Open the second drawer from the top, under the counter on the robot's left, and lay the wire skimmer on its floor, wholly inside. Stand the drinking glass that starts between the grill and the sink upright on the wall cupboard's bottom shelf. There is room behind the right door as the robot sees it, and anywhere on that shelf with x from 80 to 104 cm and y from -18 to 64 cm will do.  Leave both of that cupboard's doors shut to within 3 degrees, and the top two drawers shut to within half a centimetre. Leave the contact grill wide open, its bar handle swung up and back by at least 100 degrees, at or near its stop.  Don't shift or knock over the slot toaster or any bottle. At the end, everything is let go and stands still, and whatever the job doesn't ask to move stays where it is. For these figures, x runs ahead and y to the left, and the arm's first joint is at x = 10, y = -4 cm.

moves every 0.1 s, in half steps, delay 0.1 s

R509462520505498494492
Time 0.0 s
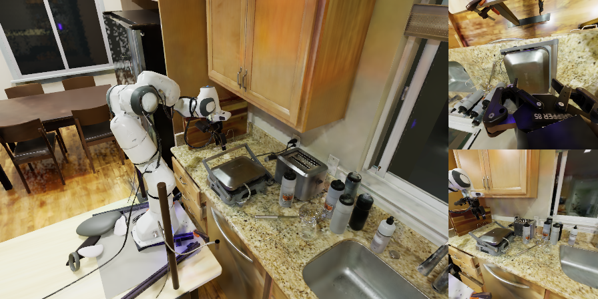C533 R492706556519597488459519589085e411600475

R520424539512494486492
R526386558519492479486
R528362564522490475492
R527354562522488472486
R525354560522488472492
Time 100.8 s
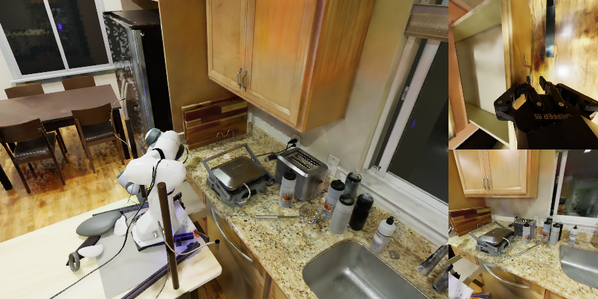C533 R374843576548588501421543456028e416695551

R606448581542476441500
R604462578541476440500e421486489
R600472576541478440500e419496489
R600476579541476440500
R596476584542476441500
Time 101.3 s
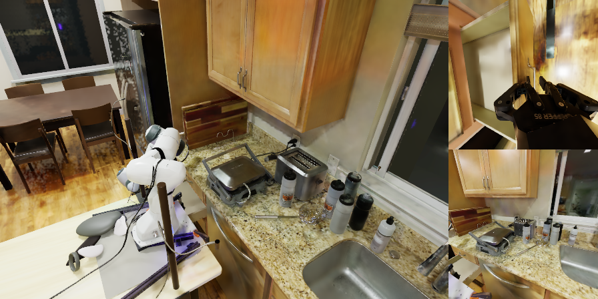C533 R376839576549587501421544457028e417690552

R592474585540474442500
R583474579537474445500
R572472571533474450500
R558472562528474453500
R545472549526474457500
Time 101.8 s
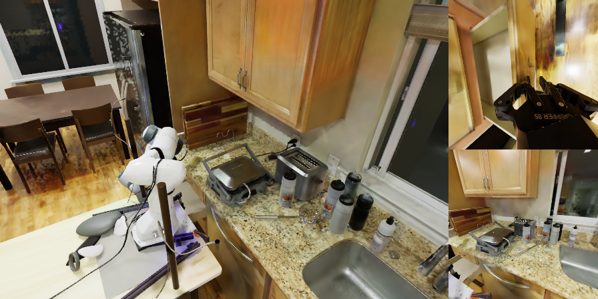C533 R383839581555583507425553461028e414689552

R534474537521476461500
R520476525516480467500
R510478510509484474500
R506484498505490482500
R507492490501496487500
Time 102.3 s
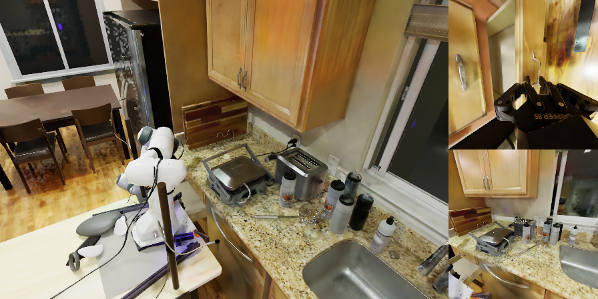C533 R386836588565574521437567460028e408690551

R511498488498500494500
R511502488
R508506487
R506506488
R506506488
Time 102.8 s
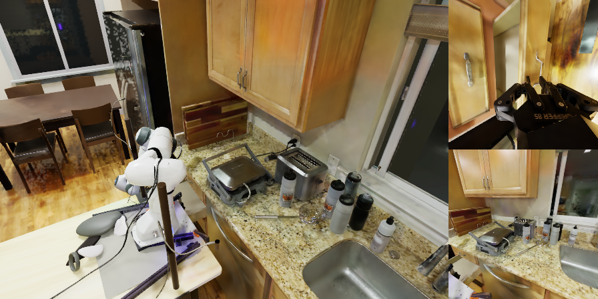C533 R387835587567570523441570460028e406690550

R504504492
R502500496
R500498497
hold
hold
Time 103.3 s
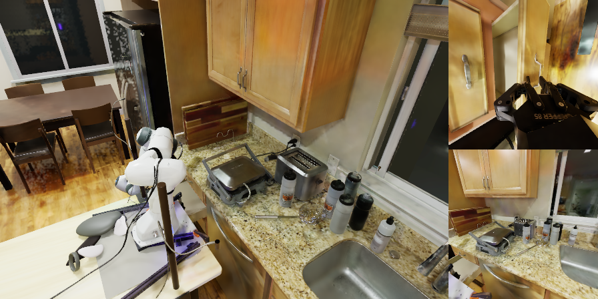C533 R388836586567571521440569460028e407690550

hold
hold
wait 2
R494472502497498510500
R491444501492500520500
R491422509487498534491
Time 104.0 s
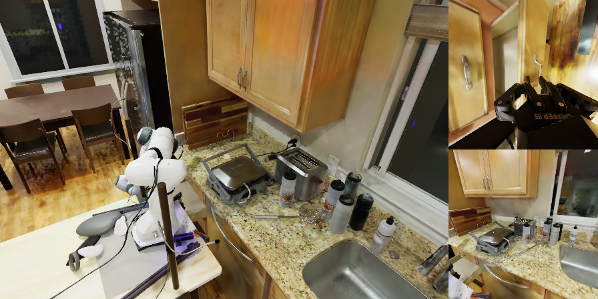C533 R388835586567572520439568460028e409689551

R495408513484496543491
R511410522481494550485
R525416524480494551491
R540438533478492552489
R550456540478492552500
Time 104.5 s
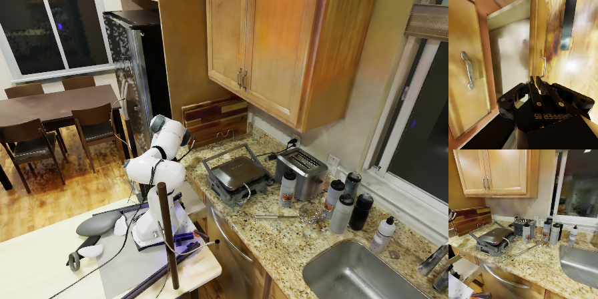C533 R389823592546588513424546454010e428674552

R536474526483494539500
R534492530482498537495
R527504535480498538495
R511506529485498530500
R508528536488498531500
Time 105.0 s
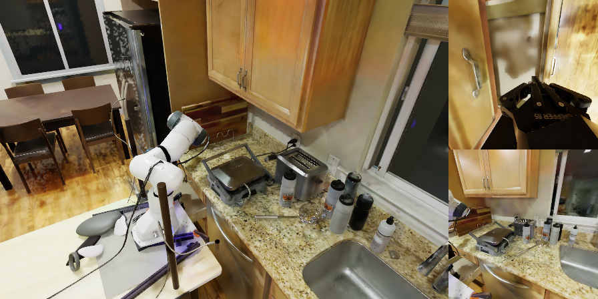C533 R400819599523597505417522449000e449670548

R501552536489500530500
R488582528488500525500
R480604524489502522500
R475594517493502517500
R463586509496502515500
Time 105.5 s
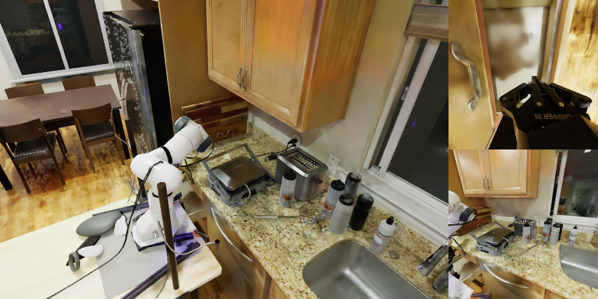C533 R404826602512599499416510447000e456678546

R456576504496502512500
R446554496499500508500
R439538494
R448524500e449510519
R454516501e448500520
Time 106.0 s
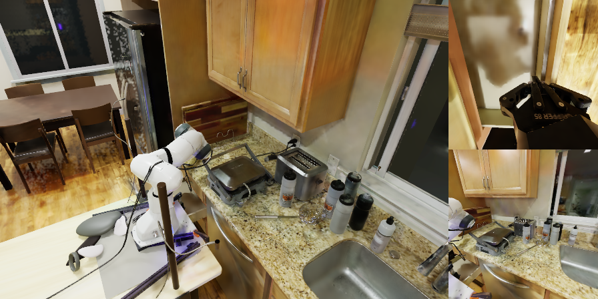C533 R398836599507600495415503447000e454688547

R460512502
R458510496
R458508493
R459508490
R459508487
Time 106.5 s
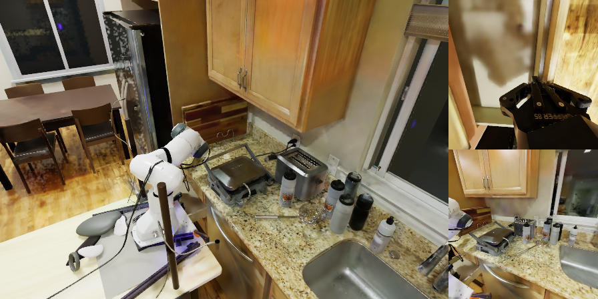C533 R394836598508600497416505446000e451687548

R459508487
R460508484e458490513
R458508483e456490514
R461508483
R467506484
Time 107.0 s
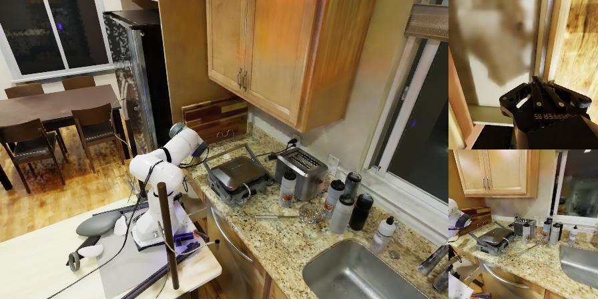C533 R391837597508600497416505446000e448687549

R472506488
R478506489498504504500
R480504489498504504500
R481504491498504504500
R481504491
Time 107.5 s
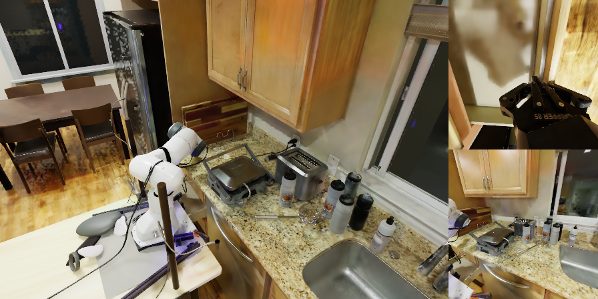C533 R390837597507600497416504446000e447687549

R483504493
R483504493
R484504494
R485504493
R474504487
R463504479
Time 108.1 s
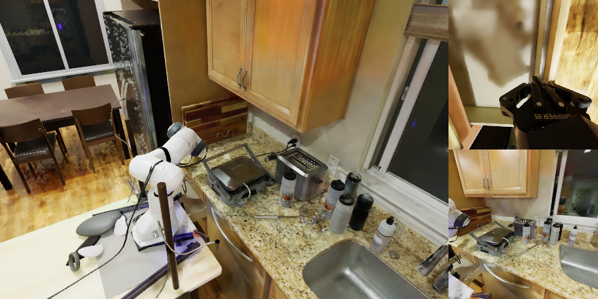C533 R389837596507600497416504447000e446686550

R470470485
R479438491
R492392503
R510354515
R538330520503500498500
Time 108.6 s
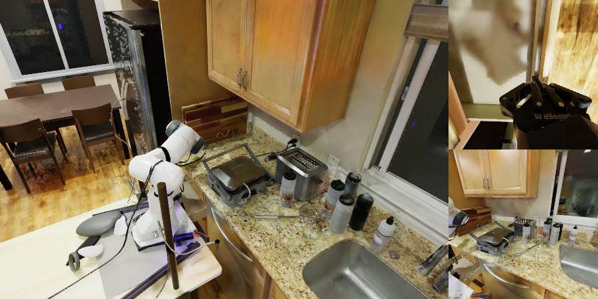C533 R384831595505600496415502447000e445681550

R546366509
R562368498500494493500
R581376480498488494500
R597370471500482493500
R618368463501478492500
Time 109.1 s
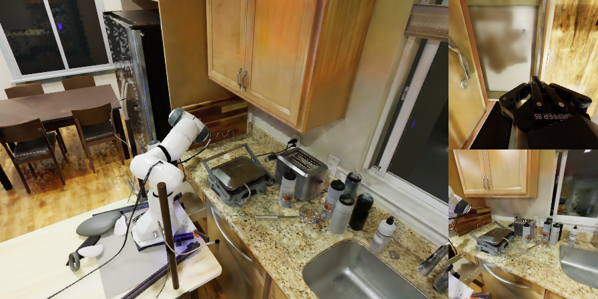C533 R391806598504600499416503446000e453660544

R597398468501482492500
R601400463503482493500
R602398460501480494500
R610388459502478496500
R623378462501478494500
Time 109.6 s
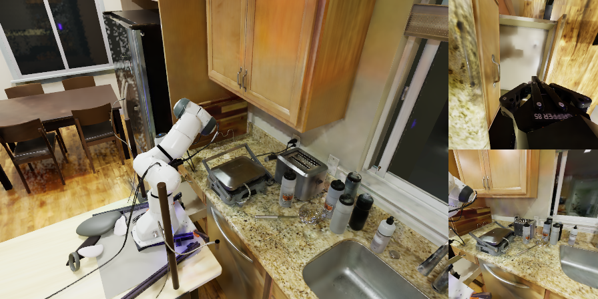C533 R407792593507600501421506439000e462645534

R628370463497478492500
R627366469493482490500
R624366471489482488500
R625364476484484484500
R625366476480486482500
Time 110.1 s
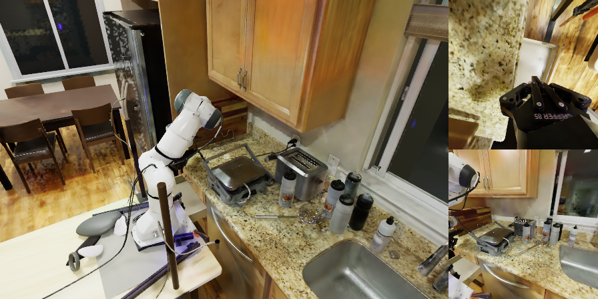C533 R429771589508600498427505432000e467627516

R623364480476488480500
R621364483473490480500
R618362490471492479514e465452447
R616360499469494480500e470466465
R616360504467496484505
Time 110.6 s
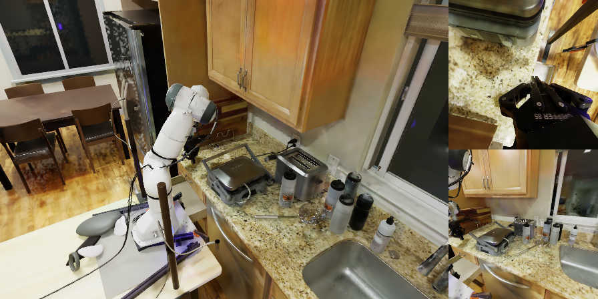C533 R450749585518597484430501429008e462615503

R616360504466496487500
R621366498469496490500
R625372493471496494505
R616394484476494497509
R608412480481494501508
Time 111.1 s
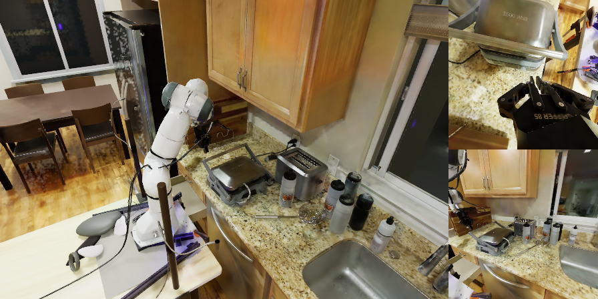C533 R471728584528590466431494428013e459613500

R599428474485494503500
R574444480488496504500
R573452475491494504500
R577458470492492506500
R588458462493490507500
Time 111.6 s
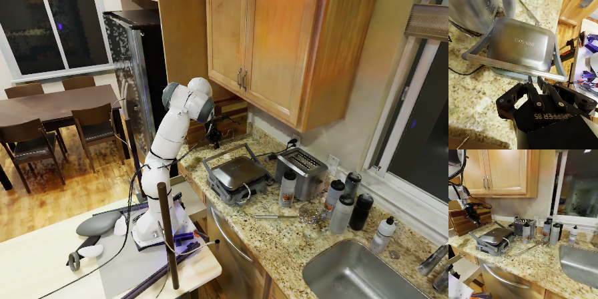C533 R487720580528587460433488427018e460612497

R577460467495492506500
R578468465496492508508
R577474463500490510508
R583480458501488512506
R569482469504488509500
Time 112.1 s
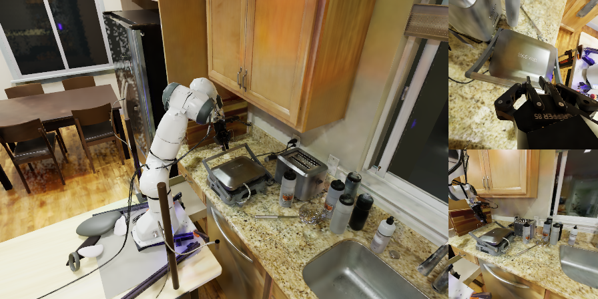C533 R500718573526587458436483425026e461611493

R567492463505488511505
R566500458506486513505
R570506450508484514500
R559502458508488511500e508496455
R559506456509488513500e511498453
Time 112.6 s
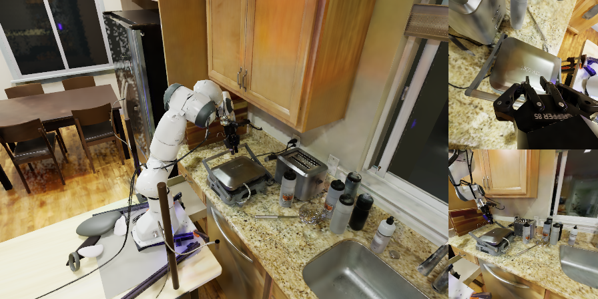C533 R514720564521590463442480421031e463610486

R560510457510486515500
R567516453512482516500
R555514464510486515500
R557516462512484514508
R558518461513484515508
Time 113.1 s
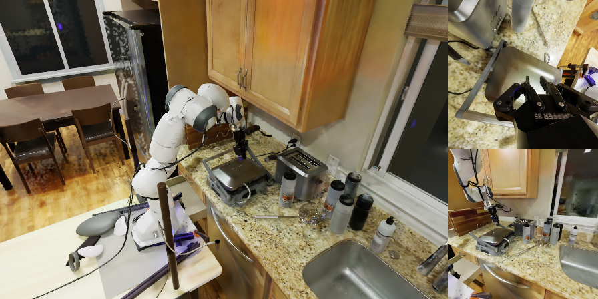C533 R524724555516593467448479417033e465610479

R567520455513482515506
R558514464512484514500
R560516460514482512500
R562518456514482510500
R570518446516480508500
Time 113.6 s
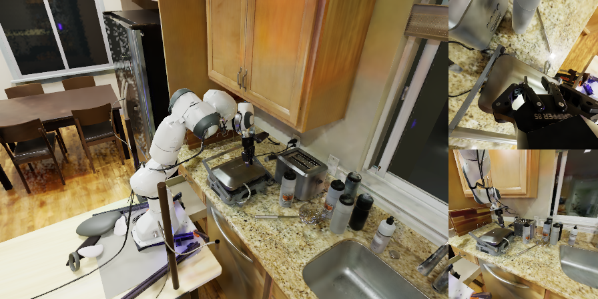C533 R533728546509596472455479413040e469612472

R558514457513482508500e531526436
R559514451515482507500e528526432
R557514450516480506500
R562514442518478505500
R553508453514480502500
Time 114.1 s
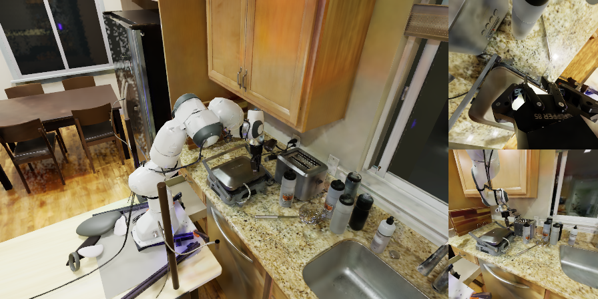C533 R542732534506598479464482409040e472615463

R548508447516480501500
R546506443516478498500
R546504431518476497500
R540500442515480497500e493520421
R535500436517478493500e486520414
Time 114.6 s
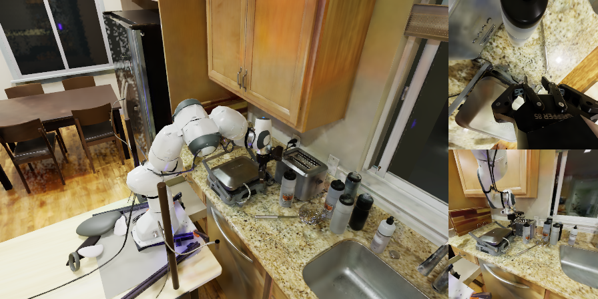C533 R549736522506599486473488405040e472617453

R533500435517476490500
R532500424521474488500
R527498437517480490500
R528504436517480490500
R529512438516478488500
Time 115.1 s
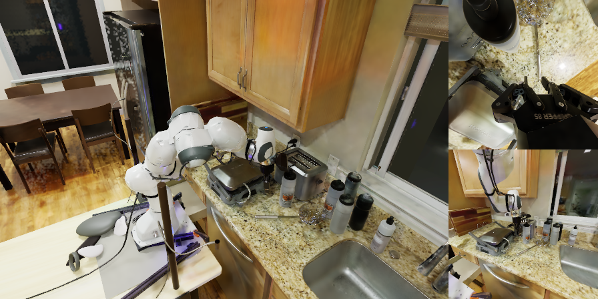C533 R553738508510599494482496402040e468619440

R530518435518476487500
R527516444516480488500e482540422
R527524459515484490500
R527530476511488492500
R528532488510490493500
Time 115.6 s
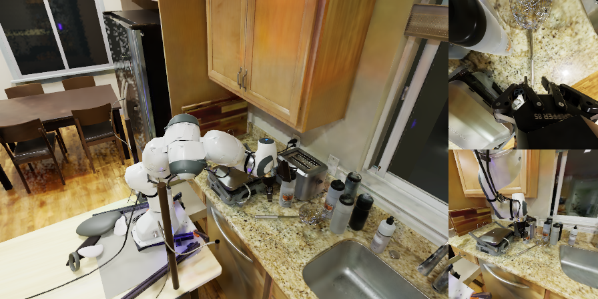C533 R555743497514599502491503400040e465622431

R527528493507490493500
R528522495507490493500
R529516496504492492500
R530512494504492492500
R531510493503492493500
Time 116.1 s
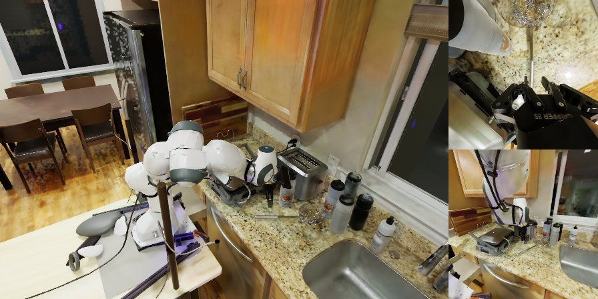C533 R556750495515599506494507400040e467627427

R533510494503494493500
R534510493503494493500
R535504495504494492500
R534500496503494493500
R532496497503494493500
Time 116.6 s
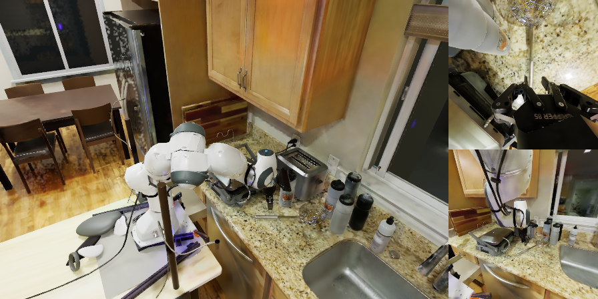C533 R556752494515599506495507400040e468628426

R533494499503494493500
R533492499503496493500
R532492497503496493500
R528494498502496496500
R517498500
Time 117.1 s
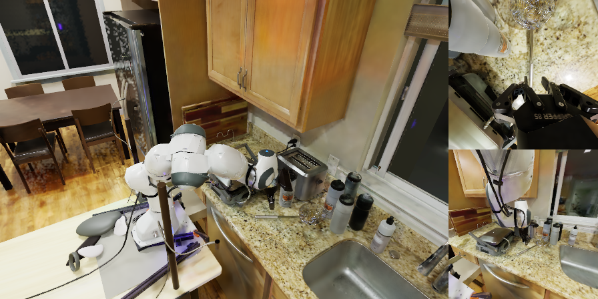C533 R558752494517598507496508400040e468629426

R508500501
hold
hold
hold
R498498497
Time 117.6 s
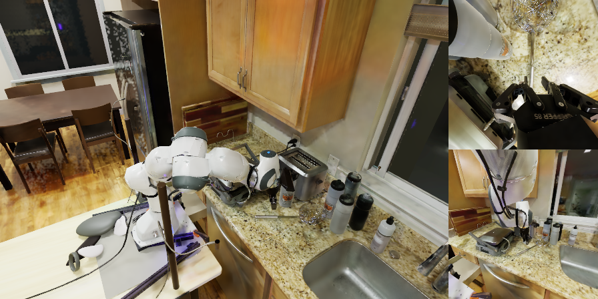C533 R560752494518598508497509400040e469631425

R498498497
R498498497
R498498497
R498498497
R498498497
R498498497
R498498497
R498498497
R498498497
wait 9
R500530503
R503560505
R506564505
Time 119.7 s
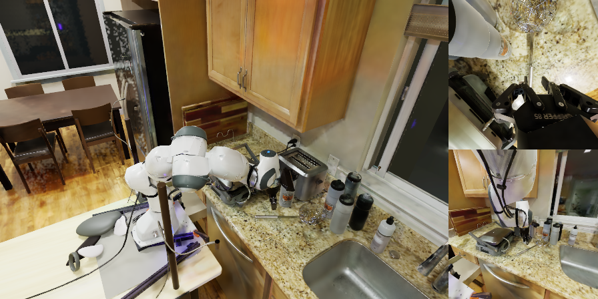C533 R560753493517598507497507400040e469630425

R512574511503500498500
R522572517507500495500
R523564518509500496500
R524562520510500498500
R522556521510500498500
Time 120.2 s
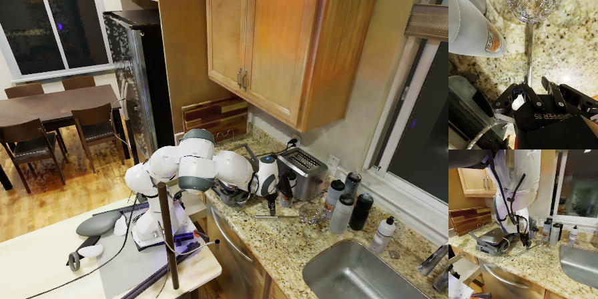C533 R559763492516599504498504400040e474634427

R522552521509500496500
R519546521509502496500
R518542519509502496500
R518538519509502496500
R517536517509502496500
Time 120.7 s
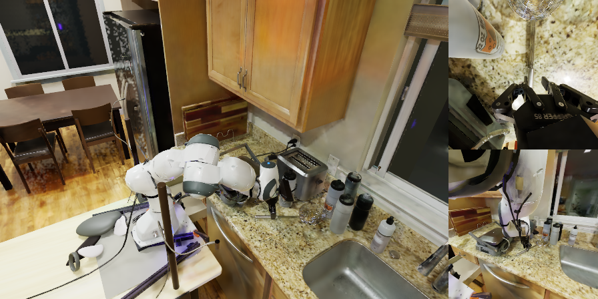C533 R561769493516599505499505400040e478639427

R515536518509502496500
R515538518508500497500
R514534520508500497500
R514528520508500497500
R513524518508502497500
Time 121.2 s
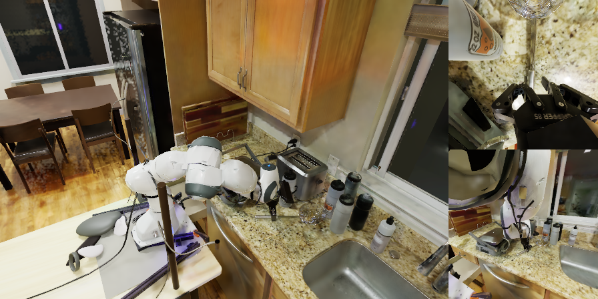C533 R562772493516599505499505400040e480641427

R512520516508502497500
R510520515508502497500
R508520514508502497500
R506518513508500497500
R505514511506500498500
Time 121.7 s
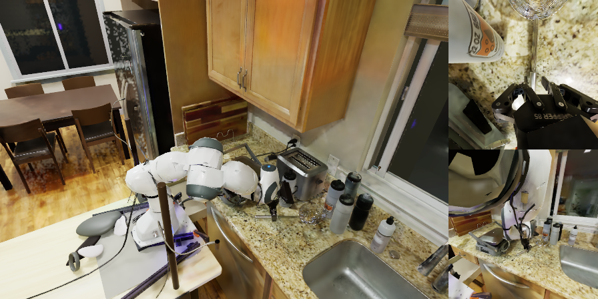C533 R562773494517598506498506400040e481642427

R505506507
R502500503
hold
hold
R497498500500500500460
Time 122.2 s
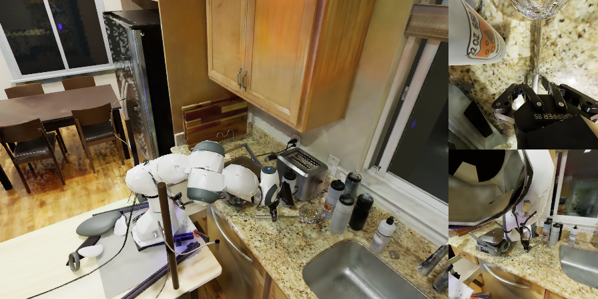C533 R563775496518598509498509400040e482645426

R497498500498500501460
R496498498498500501464
R496500498498500501473
R496500498498500501482
R496500498498500501482
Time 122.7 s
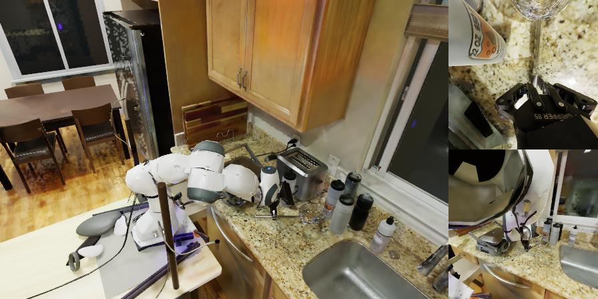C533 R564775496518598508499509400018e481644426

R496500498498500501482
R496500498
R496500498
R496500498
R496500498
R496500498
R495500496
R495500496
R495500496
R496500498
R496500498
R496500498
R496500498
R495462496
R495426496
R492394496500504500490
R494370492499506498490
R487368485496512498490
R480374482494518499490
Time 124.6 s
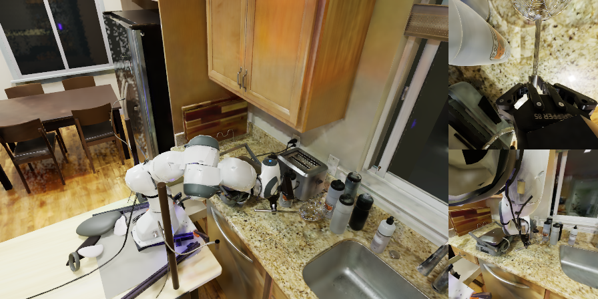C533 R562761496516598507493508401018e476637426

R469384480494528499490
R465392481492538499490
R460400482490546500490
R458404483489550498490
R459406497489552498490
